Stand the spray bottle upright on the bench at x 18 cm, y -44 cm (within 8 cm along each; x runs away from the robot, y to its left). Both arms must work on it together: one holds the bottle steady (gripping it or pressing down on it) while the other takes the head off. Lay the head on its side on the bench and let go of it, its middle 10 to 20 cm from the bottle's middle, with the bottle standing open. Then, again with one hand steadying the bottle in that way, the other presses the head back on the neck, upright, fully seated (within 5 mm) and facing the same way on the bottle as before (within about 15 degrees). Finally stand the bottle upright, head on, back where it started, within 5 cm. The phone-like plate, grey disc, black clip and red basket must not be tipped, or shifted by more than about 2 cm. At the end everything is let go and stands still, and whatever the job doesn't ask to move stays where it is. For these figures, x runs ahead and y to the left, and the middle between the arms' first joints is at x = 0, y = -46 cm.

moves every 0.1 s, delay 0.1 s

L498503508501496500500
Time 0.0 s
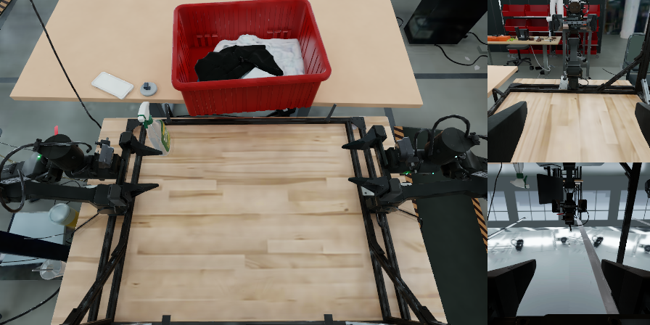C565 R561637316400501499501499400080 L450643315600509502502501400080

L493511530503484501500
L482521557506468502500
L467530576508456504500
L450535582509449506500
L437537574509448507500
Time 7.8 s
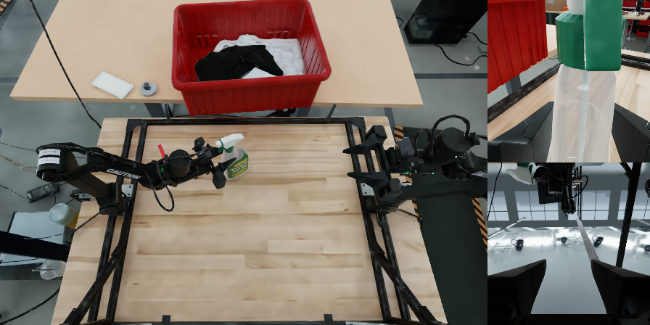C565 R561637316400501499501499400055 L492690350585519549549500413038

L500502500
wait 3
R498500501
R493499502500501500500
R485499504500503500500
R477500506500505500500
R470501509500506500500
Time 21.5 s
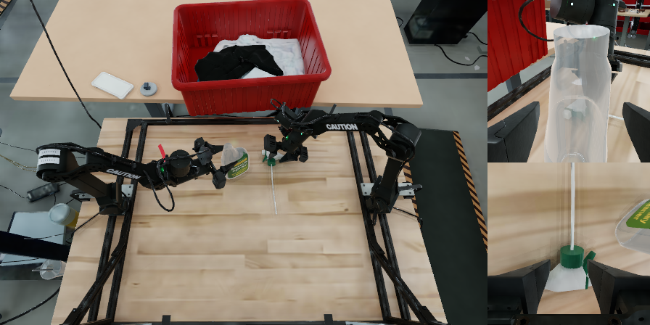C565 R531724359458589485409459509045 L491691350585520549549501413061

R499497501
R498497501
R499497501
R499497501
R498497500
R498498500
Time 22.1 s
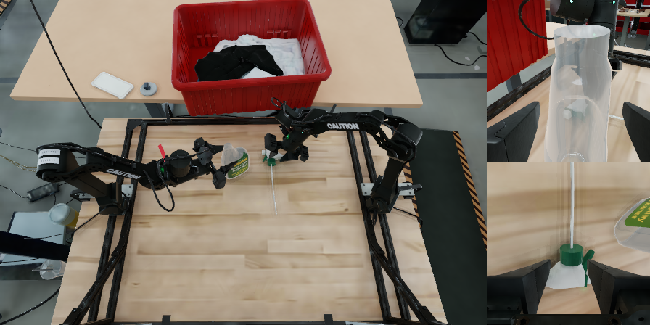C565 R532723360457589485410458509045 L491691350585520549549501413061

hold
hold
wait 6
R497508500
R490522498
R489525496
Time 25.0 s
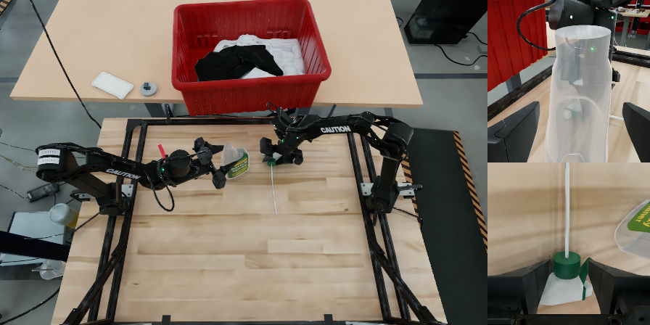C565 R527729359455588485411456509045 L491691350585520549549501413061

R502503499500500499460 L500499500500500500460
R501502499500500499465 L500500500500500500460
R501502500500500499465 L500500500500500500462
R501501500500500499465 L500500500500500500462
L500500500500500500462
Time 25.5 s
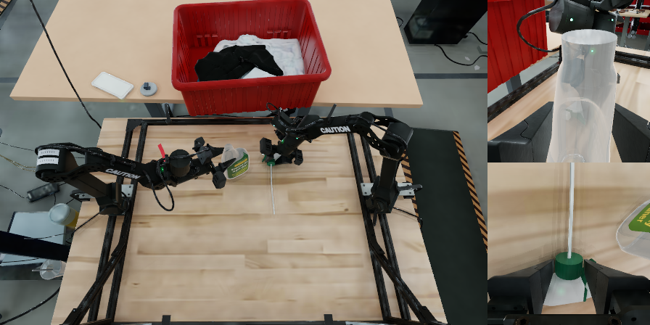C565 R527729359456589485410457509037 L491690350585520549549501413039

R501499499 L500501500
R500497500 L500502500
R501497500 L500503500
R500495500
R499494501
R499493501
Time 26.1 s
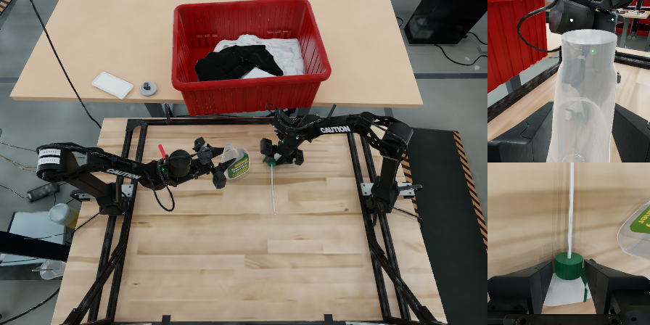C565 R528729359458589485409459509037 L492690350585520549549501413039

R498493501
R498495501
R498497501
R498497501
R499498501
R499498501
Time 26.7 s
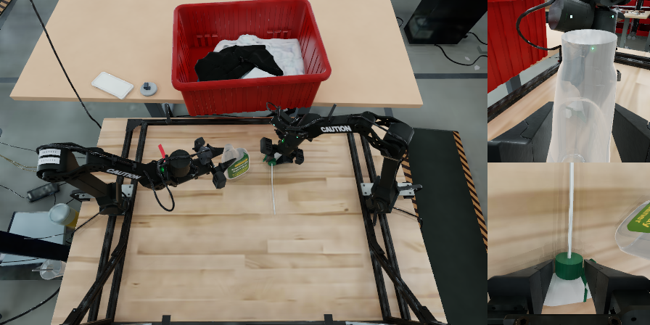C565 R528728359458589485409459509037 L492690350585520549549501413039

R499498501
hold
hold
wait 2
R495491505504498503490
R482465519517495512490
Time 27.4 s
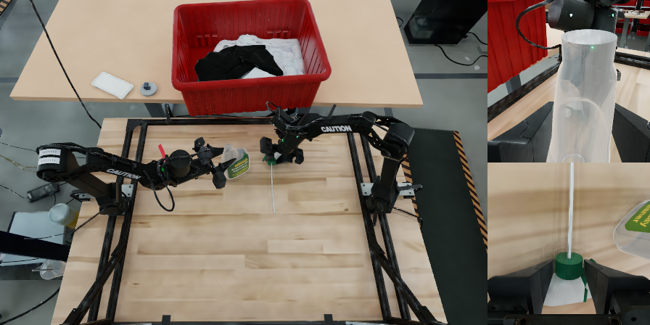C565 R528727359457589486410458508037 L492690350585520549549501413039

R468424535534491522490
R464381543549490529490
R474344540559493533490
R489397522537497521490
R504387512537501521490
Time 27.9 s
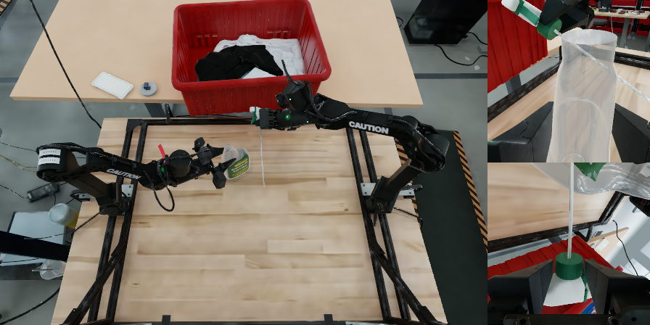C565 R514678376424557530436436458037 L492690350585520549549501413039

R522355505545505526490
R520389502533505520490
R531401494528507518490
R539407488526509517490
R538420489523508515490
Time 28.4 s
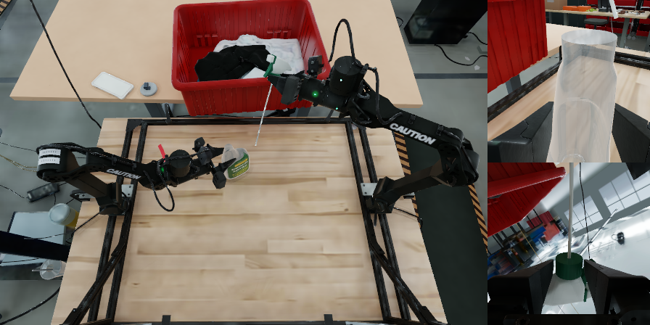C565 R523625377416505554451450429037 L492690350585520549549501413039

R519463494510504508490
R502497500
R499502501
hold
hold
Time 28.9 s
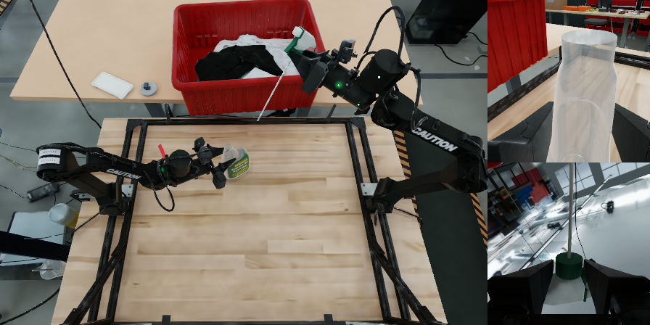C565 R530608374420487558452456424037 L492691350585520549549501413039

R492503497502500499490
R474508488506500497490
R454516474511501496490
R443524461514503495490
R446527450514503495490
R458526450512503495490
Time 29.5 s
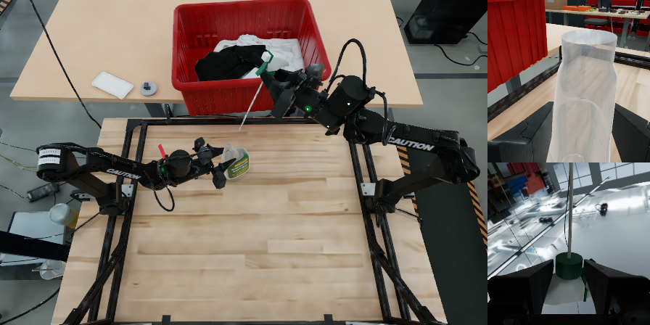C565 R511616362420483557449472419037 L492691350585520549549501413039

R475518464507502497490
R491507485503501499490
R498502498
hold
hold
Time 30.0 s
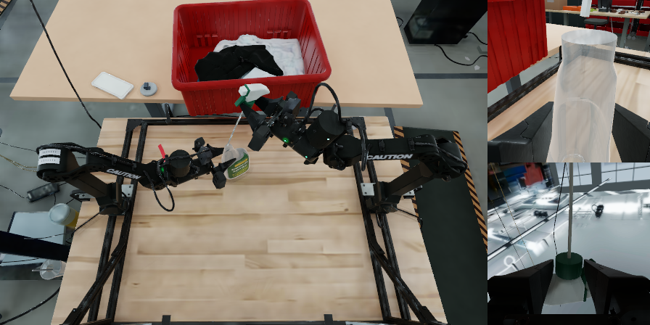C565 R502622350420480557446482418037 L492691350585520549549501413039

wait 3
R493514500500500497490
R476550500500500491490
R462593500501501484490
R462618499502501480490
R475612499502501481490
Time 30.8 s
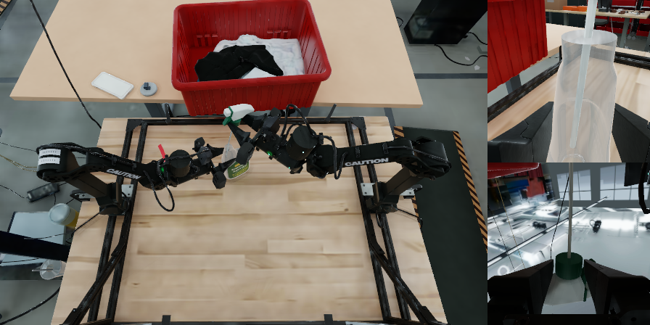C565 R491654349418495557444493418037 L492691350585520549549501413039

R489576499501501487490
R497531499501500495490
R500505500
hold
hold
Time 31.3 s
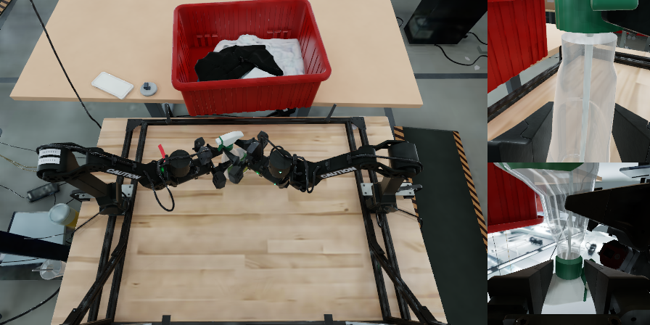C565 R488673349418503557443501418037 L492691350585520549549501413039

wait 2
R500501501
R500502500
R500503500
R500503500
R500503500
R500504500
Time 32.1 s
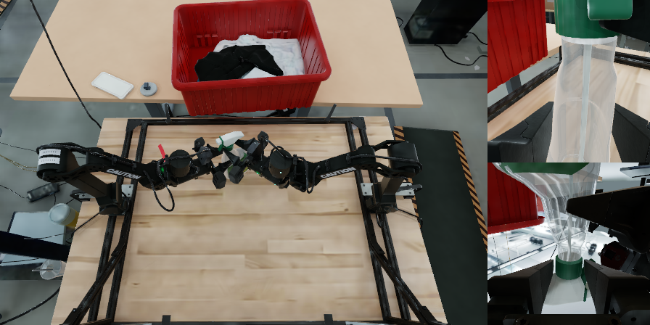C565 R489674349418503557443500418037 L492691350585520549549501413039

R500505500
R500506500
R500507500
R500505500
R500504500
